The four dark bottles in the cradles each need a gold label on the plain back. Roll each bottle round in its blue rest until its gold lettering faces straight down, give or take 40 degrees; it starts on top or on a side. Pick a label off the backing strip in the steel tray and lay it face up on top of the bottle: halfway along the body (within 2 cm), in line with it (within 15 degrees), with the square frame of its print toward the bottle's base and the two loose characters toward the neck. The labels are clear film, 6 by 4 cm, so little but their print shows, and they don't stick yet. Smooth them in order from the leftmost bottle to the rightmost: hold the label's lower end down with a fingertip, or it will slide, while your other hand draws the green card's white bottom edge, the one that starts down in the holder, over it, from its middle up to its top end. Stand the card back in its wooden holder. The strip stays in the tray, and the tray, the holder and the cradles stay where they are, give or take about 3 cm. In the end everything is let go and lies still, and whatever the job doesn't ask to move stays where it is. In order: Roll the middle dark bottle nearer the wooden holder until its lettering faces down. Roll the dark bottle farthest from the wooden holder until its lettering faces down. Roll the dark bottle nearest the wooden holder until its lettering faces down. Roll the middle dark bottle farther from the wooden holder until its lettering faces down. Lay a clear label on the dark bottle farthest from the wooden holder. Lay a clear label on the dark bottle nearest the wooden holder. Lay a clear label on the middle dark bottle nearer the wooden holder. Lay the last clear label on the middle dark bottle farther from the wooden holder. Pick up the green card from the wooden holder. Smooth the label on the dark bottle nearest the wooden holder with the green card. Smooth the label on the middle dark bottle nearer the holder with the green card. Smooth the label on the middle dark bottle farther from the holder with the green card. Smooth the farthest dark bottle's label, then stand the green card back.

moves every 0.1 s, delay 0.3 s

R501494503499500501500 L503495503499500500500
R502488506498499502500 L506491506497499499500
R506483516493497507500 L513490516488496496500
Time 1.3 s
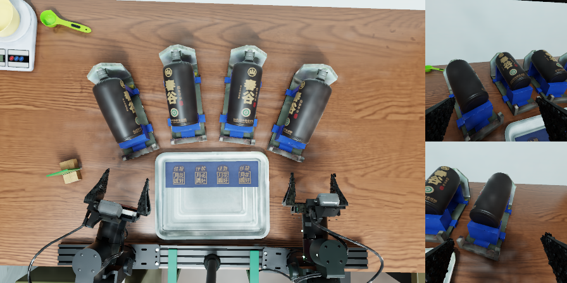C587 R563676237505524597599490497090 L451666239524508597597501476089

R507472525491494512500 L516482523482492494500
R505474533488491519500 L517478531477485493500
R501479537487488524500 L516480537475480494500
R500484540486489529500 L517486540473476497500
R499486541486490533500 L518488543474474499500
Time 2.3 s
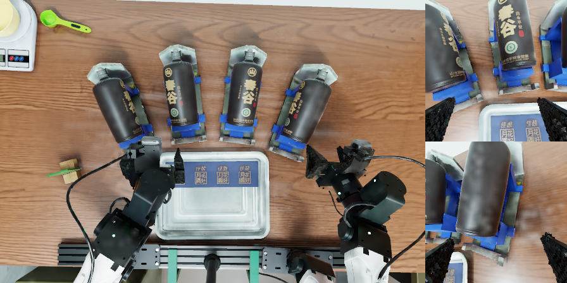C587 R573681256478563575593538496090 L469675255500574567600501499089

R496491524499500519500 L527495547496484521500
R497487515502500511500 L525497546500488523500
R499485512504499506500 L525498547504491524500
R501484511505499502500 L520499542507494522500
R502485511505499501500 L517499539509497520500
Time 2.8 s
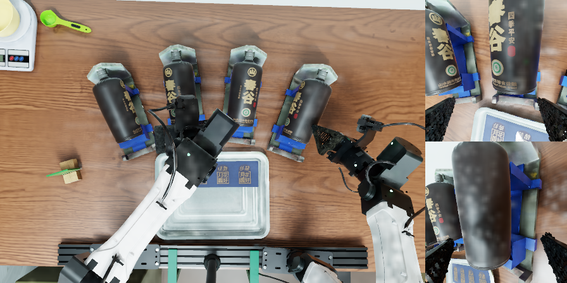C587 R573685266456560567573567487090 L480678270463583541593534515089

R502486510504499500500 L510497530509499514500
R502486510505499500500 L506497525509500509500
R502489508504499500500 L502494516508500505500
R501495504 L501492511507500503500
R501498502 L501493508506499502500
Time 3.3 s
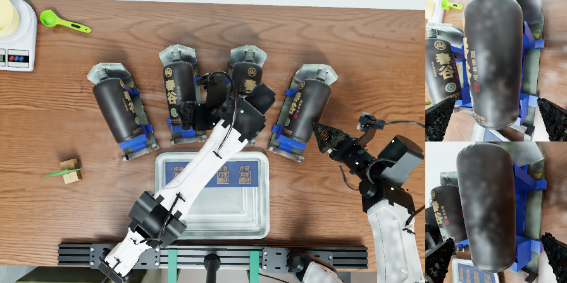C587 R573683268454558568571570488090 L487682282440571538579558518089

L502494507505499502500
L502495507505500502500
L502497506504500501500
L501498505503500501500
L502499503
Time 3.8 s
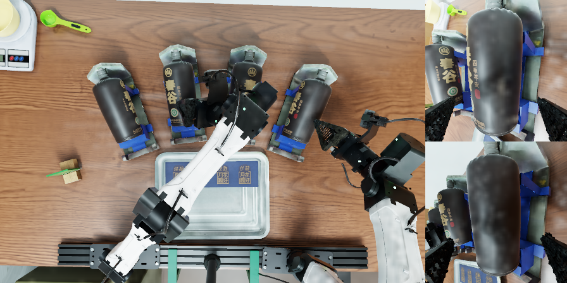C587 R573681269453556568570570490090 L487681284438568540578559520089

L502499502
hold
hold
hold
hold
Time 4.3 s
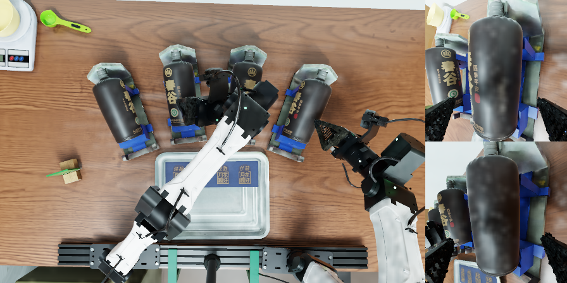C587 R573681269454556569570570490090 L488681286437566542577560522089

hold
R491507506498500499500 L488501501498501501500
R483515513496500499500 L475502503496502502500
R476522516495500501500 L468509505495502503500
R474524517495500503500 L465506509496501502500
R477523514496500507500 L468506510
R479522510496499511500 L472509507497501501500
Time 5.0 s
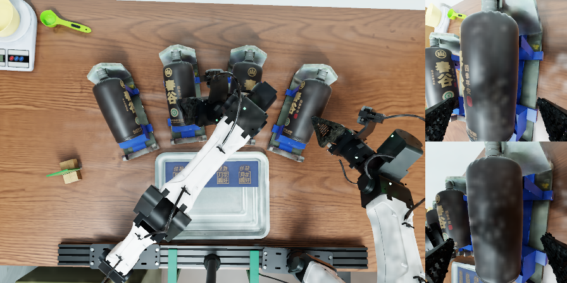C587 R571683272453556569571570492090 L486685286437566542577561520089

R485519506497499513500 L480508503497502501500
R488515502498498514500 L485505502
R490510499499497511500 L492496502500501499500
R491508497499497509500 L498492502501500497500
R494500498501498502486 L498491499500501496486
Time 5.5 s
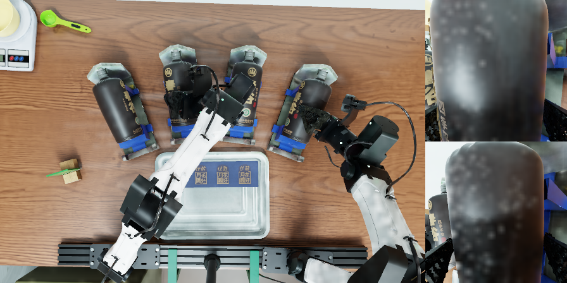C587 R565690281448550569566575495090 L477693291436566540576562519089

R496495501502500497486 L497491497498501496486
R502496502501503489493 L499495496497503490493
R506496504500505482495 L500497495496505485495
R510496504496509471495 L504499494497508474495
R514496503493511463495 L507499493498510467495
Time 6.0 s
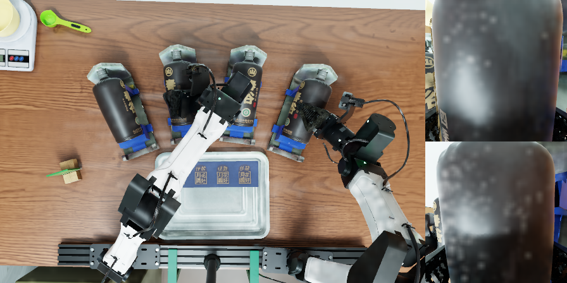C587 R564691282444546569562578498081 L476693292436565541576562520081

R516495502492513458505 L508499492498512462505
R518494502492514457500 L509499491499512462500
R518498500491515457500 L509497490500512462500
R518502498489515458500 L509495489500512462500
R517500497489515458500 L508493489500512461500
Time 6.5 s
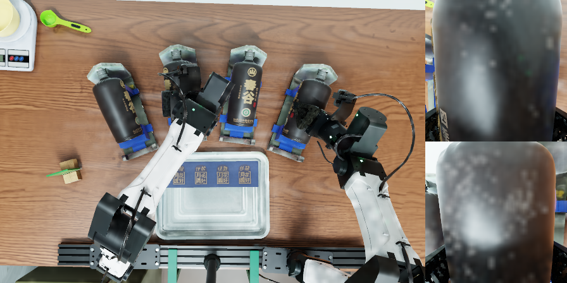C587 R564691282468569565583554484081 L478694293465581548594531516081

R517497497490515458500 L508492488501511461500
R516494498491514459500 L507490488502510461500
R514493498492514459500 L506489488502510461500
R513491498493514459500 L503492488501508464500
R511489498494513459500 L500495489501507467500
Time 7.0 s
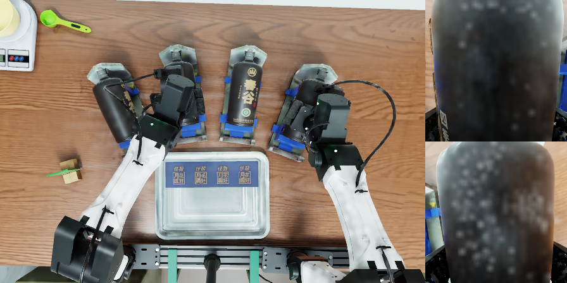C587 R566691281513584552595506468081 L480694292512585552598483506081

R508488499495512460500 L497496490500504476500
R506487500496512461500 L493497490499502484500
R504489501496510463500 L493489497502500493514
R500490502497507466500 L494480502506499499508
R500491502498504474500 L485474499506495509506
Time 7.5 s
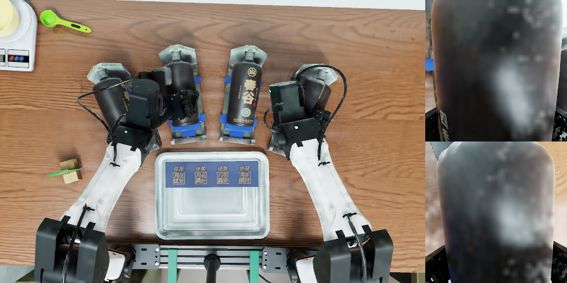C587 R567691281557575534581456461081 L482693292547571553585447496081

R500494502499503481500 L477468494506493518500
R500498497497500491514 L475471494502488532500
R500500492495498497509 L477477498500484543500
R495502490496495508506 L482479503501482549500
R492502488498493516500 L487480506502483550500
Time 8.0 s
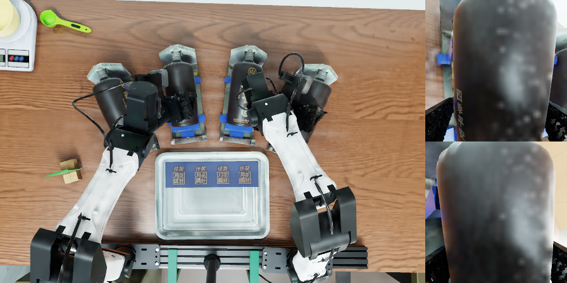C587 R567691281580557520560429463082 L480691290538576553589454501088

R483492484503490529500 L492487510502484549500
R476485480506488538500 L494491511503485548500
R477475474507488538500 L494496513503487545500
R483468472508489533500 L495498514502489541500
R491470478507494523500 L487505518502492530500
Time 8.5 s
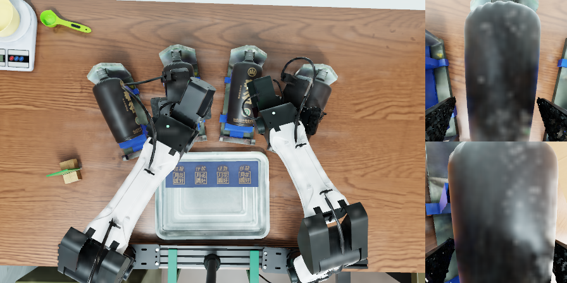C587 R564690280566569529574445462089 L479686287479585548598517514089

R495475485506498515500 L480510521503494519500
R497489489502499507500 L482506510500497508486
R500498489 L488502501497499501486
R502501489 L494502497496502493493
R504500489 L497504496495504487500
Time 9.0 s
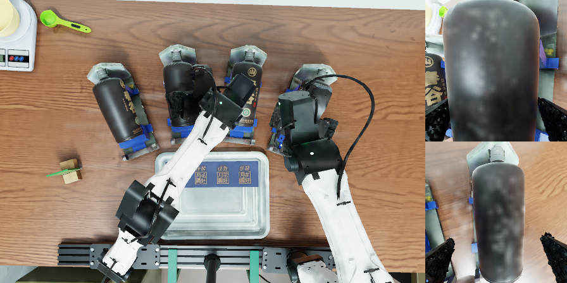C587 R559676276534582545591482464089 L478691291439567543579559519085

R505500489 L499505494496507476500
R505499491 L502506493496509468500
R504499494 L504506491496511463506
R503500496 L506506490497511462500
R503501498 L507504488497512462500
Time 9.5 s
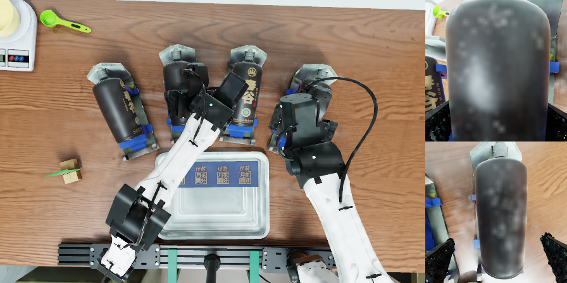C587 R559676274532583545592484465089 L478691293449573546586549518080

R503500499 L507503487498512462500
L508502487498512461500
L508500486499511460500
L508499486499511460500
L507498485499510460500
